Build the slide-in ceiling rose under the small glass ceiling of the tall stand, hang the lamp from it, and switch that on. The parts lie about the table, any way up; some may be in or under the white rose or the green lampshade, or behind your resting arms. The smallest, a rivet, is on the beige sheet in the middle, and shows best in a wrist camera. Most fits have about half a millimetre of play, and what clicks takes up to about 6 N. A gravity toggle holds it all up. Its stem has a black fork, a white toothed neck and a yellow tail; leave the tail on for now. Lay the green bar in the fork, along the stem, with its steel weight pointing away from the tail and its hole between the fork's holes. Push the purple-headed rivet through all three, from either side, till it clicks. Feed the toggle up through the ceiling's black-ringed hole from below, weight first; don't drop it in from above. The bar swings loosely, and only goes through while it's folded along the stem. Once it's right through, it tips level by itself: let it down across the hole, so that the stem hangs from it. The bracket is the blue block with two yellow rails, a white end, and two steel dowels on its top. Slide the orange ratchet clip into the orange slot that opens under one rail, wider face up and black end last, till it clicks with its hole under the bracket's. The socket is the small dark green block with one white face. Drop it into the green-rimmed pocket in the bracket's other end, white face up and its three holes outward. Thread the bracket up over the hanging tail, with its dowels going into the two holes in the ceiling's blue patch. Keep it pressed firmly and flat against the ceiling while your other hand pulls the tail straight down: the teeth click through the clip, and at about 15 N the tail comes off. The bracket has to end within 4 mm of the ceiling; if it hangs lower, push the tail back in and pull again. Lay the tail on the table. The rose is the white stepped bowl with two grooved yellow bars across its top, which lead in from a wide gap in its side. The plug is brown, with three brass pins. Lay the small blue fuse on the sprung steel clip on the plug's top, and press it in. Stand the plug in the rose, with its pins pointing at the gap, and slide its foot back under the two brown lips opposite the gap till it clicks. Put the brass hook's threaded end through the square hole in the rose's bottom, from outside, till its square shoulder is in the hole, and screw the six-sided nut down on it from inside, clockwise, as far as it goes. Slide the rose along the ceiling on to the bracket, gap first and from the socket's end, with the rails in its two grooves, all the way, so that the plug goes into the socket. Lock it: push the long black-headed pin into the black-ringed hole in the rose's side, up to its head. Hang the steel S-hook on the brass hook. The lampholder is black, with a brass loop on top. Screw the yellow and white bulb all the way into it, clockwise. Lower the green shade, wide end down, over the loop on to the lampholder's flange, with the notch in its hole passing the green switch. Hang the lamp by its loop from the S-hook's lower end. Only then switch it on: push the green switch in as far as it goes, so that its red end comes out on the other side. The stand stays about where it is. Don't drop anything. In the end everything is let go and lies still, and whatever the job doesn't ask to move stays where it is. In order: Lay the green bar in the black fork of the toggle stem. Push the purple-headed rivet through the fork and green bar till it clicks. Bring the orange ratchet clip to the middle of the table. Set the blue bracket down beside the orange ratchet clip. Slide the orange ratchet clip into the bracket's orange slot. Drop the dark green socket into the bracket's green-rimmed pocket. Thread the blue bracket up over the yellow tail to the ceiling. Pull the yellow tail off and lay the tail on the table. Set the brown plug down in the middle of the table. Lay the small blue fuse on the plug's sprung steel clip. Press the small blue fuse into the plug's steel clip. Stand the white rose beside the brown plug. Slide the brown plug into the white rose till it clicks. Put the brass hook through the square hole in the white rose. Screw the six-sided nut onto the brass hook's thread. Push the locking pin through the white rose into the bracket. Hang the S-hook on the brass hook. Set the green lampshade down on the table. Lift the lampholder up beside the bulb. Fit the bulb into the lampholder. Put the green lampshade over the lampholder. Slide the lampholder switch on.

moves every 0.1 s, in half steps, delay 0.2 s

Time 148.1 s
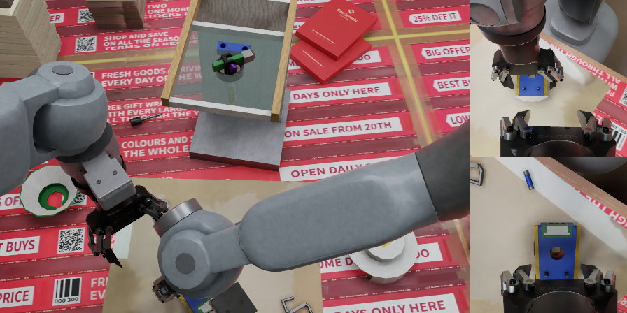C559 R482708314485596522418501443079e572595305 L466688315516596479419500442074e404575268

R500502500498502500470
R500502500498502500470
R500500502500500500478
R500500500500500500486e506510500
R500500500500500500486e506510500
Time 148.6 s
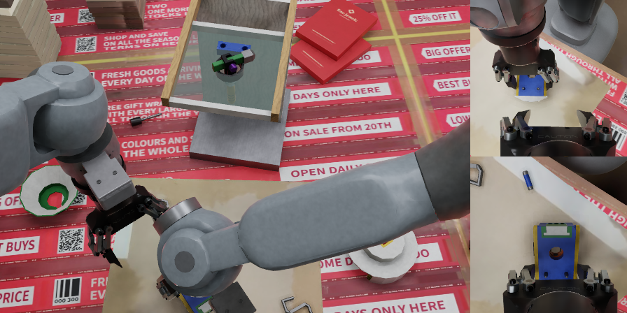C559 R482708314485597522418500443064e572595306 L466688315516596479419500442074e404575268

R500500500500500500486
hold
hold
R500480502 L500500500500500500507
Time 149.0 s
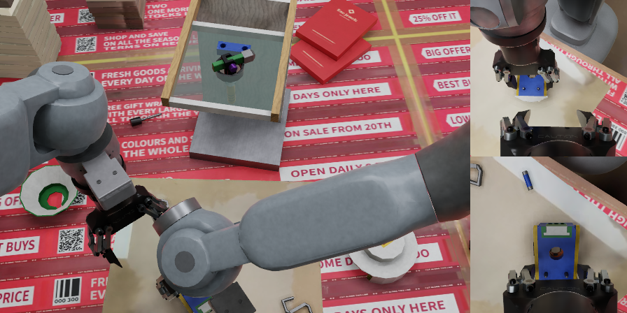C559 R481708314486597522418500443064e573595305 L466688315516596479419500442074e404575267

R500460502 L500500500500500500507
R508442503500512504490 L518484505509488489506
R520438501498524504490e541492491 L536468508518474477500
R528440504498532506490e543496491 L542462505520466467500
R524444500497534508490 L544468497518466463500
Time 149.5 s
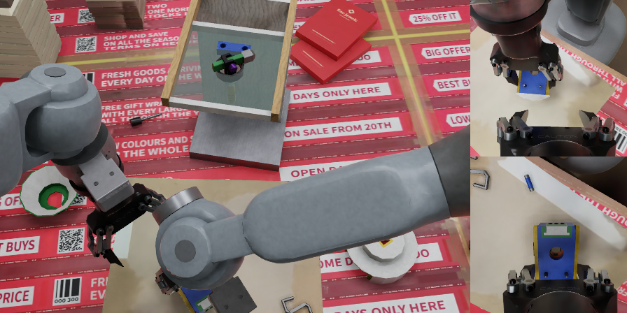C559 R484698314487597522413500451064e576592304 L469684317525596487425511434081e399576262

R528448502498534506490 L537478492515466461500
R524448504498534506490 L535482490515466459500
R526450504500534506490 L529486488511466457500
R526450504500534506490 L527488484509470454500
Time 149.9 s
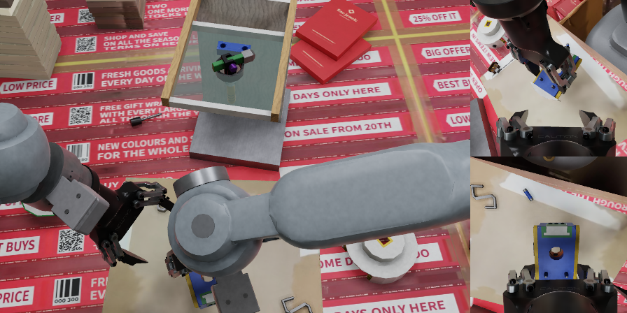C559 R489690315488597523404495472064e583590302 L475679318548587506447535422081e386581248

R526452504500534506490e519458479 L527492484507470452500
R524454506500534506490e518454477 L525494482505470452500
R526456508500532504490 L523492479503472452500
R530458508500534506490 L523490479503472450500e480566433
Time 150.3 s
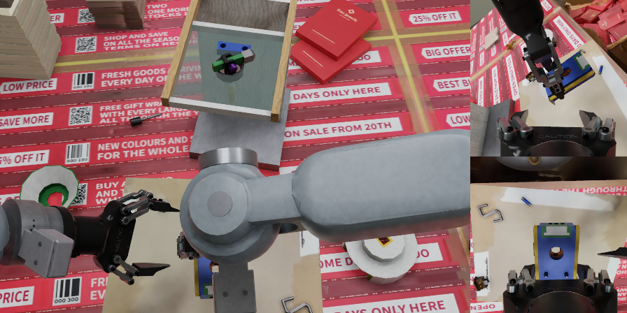C559 R495679315491597524400490500064e588584299 L481676317573562529486554417081e375596229

R528458508499536508490 L525488480501472448500e487556447
R528458506500536506490e520458473 L525484480501474448500
R528458508502538506490e516450471 L527478480501476448500
R531456512504540506490 L530480474497476446500
